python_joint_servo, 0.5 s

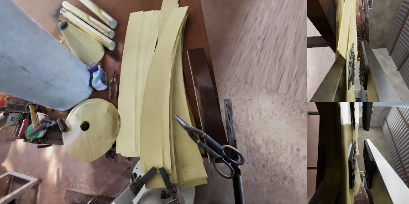R joints 76 -82 -148 -76 -145 41 51, 191 -23 47, 81 57 8, -8 -2 100, 9. L joints -40 -101 117 -93 -134 41 83, 185 17 46, 77 -64 7, -8 0 100, 8. Camera 301 -65 694, 30 19 -94, 16 -98 -15
right.servo_j([1.330, -1.431, -2.583, -1.334, -2.532, 0.720, 0.887])
right.gripper.move(0.009)
left.servo_j([-0.699, -1.763, 2.034, -1.629, -2.341, 0.714, 1.451])
left.gripper.move(0.008)

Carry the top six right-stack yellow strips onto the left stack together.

right.servo_j([1.367, -1.467, -2.532, -1.465, -2.549, 0.493, 0.857])
right.gripper.move(0.000)
left.servo_j([-0.657, -1.711, 2.057, -1.830, -2.369, 0.586, 1.422])
left.gripper.move(0.000)
